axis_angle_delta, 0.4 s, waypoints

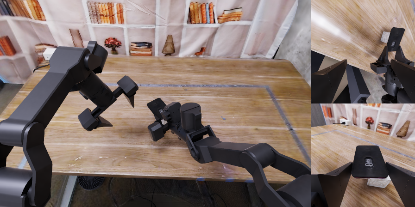R 501 6 100, 80 49 -35, 55 -83 8, 60. L 422 144 187, 15 -36 -92, 58 -72 37, 86. Camera 50 28 644, 68 1 -73, 2 -100 0

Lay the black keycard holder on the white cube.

right position: 0.9 -1.1 -0.4; rotation: 0.78 0.45 -0.44 2.0; gripper: 2.0
left gripper: 8.6
